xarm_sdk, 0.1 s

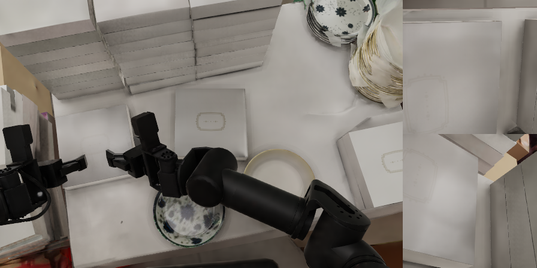R 460 196 79, 48 62 -63, 47 -78 -41, 73. L 436 333 79, 47 -22 -85, 1 -97 26, 98. Camera 221 14 987, 28 -2 -96, -8 -100 0
right.set_servo_cartesian([459.9, 195.9, 78.6, -146.6, -41.3, 7.2])
right.set_gripper_position(586)
left.set_servo_cartesian([435.6, 333.4, 78.5, 163.2, -26.8, 8.5])
left.set_gripper_position(780)

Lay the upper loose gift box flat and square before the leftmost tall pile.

right.set_servo_cartesian([456.9, 197.0, 87.1, -146.9, -41.3, 7.4])
right.set_gripper_position(576)
left.set_servo_cartesian([390.1, 286.7, 67.2, 172.3, -34.7, 8.2])
